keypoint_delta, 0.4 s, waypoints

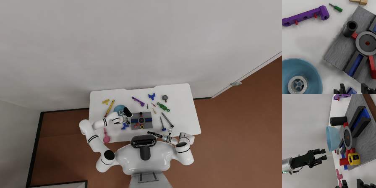R 67 1304 89, -94 14 32, 11 99 -10, 23. L -145 1270 203, 18 98 11, 62 -2 -79, 37. Camera 1396, -1 93 36, 100 1 0

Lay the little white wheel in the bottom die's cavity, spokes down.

R500500500 L404511535539487516526486537
